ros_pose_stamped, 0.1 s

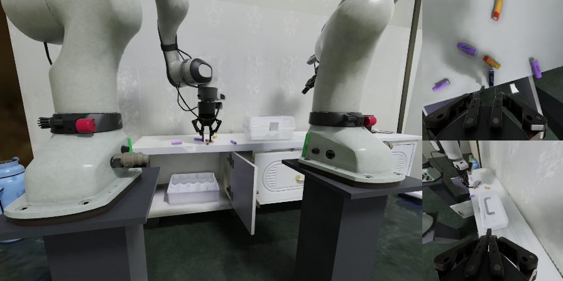R 427 -552 588, 19 59 -79, 95 -31 0, 0. L 355 -4 358, -1 1 -100, -29 -96 0, 30. Camera -405 121 498, 96 -19 -19, -19 -98 0
right_pose: {position: {x: 0.4274, y: -0.5518, z: 0.5881}, orientation: {x: -0.764, y: -0.556, z: -0.265, w: 0.191}}
right_gripper: {position: 0.0001}
left_pose: {position: {x: 0.3552, y: -0.0043, z: 0.3579}, orientation: {x: -0.989, y: 0.145, z: 0.006, w: 0.003}}
left_gripper: {position: 0.0300}

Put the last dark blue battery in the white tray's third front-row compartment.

right_pose: {position: {x: 0.4274, y: -0.5519, z: 0.5881}, orientation: {x: -0.764, y: -0.556, z: -0.266, w: 0.191}}
right_gripper: {position: 0.0000}
left_pose: {position: {x: 0.3601, y: -0.0093, z: 0.3416}, orientation: {x: -0.989, y: 0.145, z: 0.001, w: 0.000}}
left_gripper: {position: 0.0301}
